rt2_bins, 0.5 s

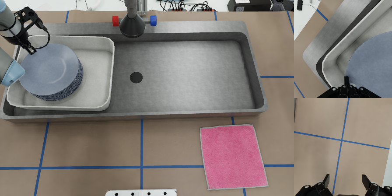R 485 -804 219, -4 -16 -99, 14 -98 16, 88. L 677 462 113, 17 17 -97, -68 -69 -24, 0. Camera 193 -13 801, 35 -2 -94, -2 -100 2

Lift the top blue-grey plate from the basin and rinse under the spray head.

0 128 128 128 128 128 128 0 138 136 121 128 128 128 255
